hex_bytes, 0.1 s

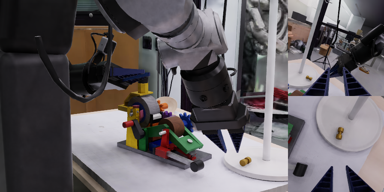R 193 305 885, 36 82 45, 90 -17 -41, 25. L 0 157 1025, 87 -22 -45, -50 -37 -78, 25. Camera 385, 0 21 98, 100 0 0

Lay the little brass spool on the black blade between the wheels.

83A7EE82E80383686EC01800800800800800800BFC
